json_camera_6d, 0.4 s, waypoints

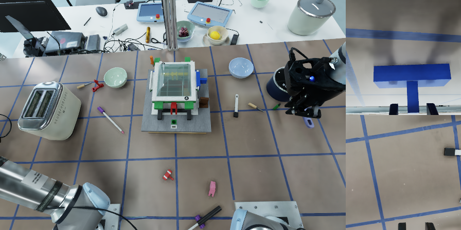R 362 -21 495, 6 41 91, 14 -91 40, 20. L -880 282 748, 21 97 9, 98 -21 4, 28. Camera 795, -6 -41 -91
{"right": {"position": [0.362, -0.021, 0.495], "rotation": [-0.989, -0.102, 0.106, 0.136, -0.907, 0.399], "gripper": 0.020}, "left": {"position": [-0.880, 0.282, 0.748], "rotation": [-0.054, -0.085, 0.995, 0.977, -0.211, 0.035], "gripper": 0.028}}

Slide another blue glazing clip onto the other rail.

{"right": {"position": [0.362, -0.021, 0.495], "rotation": [-0.989, -0.101, 0.107, 0.136, -0.907, 0.399], "gripper": 0.020}, "left": {"position": [-0.877, 0.296, 0.750], "rotation": [-0.052, -0.085, 0.995, 0.977, -0.210, 0.033], "gripper": 0.028}}
